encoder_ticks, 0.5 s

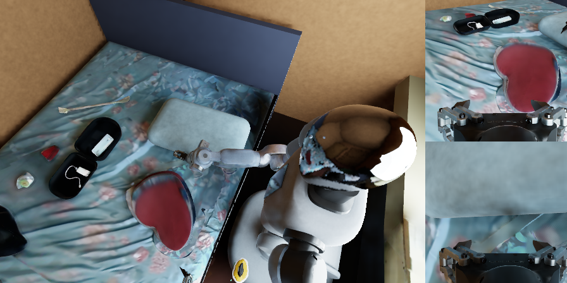R joints -43 84 3 92 85 27 79, 548 -133 93, 51 -16 -85, -86 -4 -51, 103. L joints 100 -61 -75 -121 -15 36 57, 337 369 240, 68 -37 -64, -48 -88 0, 103. Camera 182 307 1266, 20 -45 -87, -92 -40 0
1555,3002,2077,3100,3020,2360,2948,103,3182,1355,1194,666,1879,2454,2697,103

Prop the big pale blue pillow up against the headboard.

1552,2969,2062,3064,3072,2379,2901,103,3182,1355,1194,666,1879,2454,2697,103
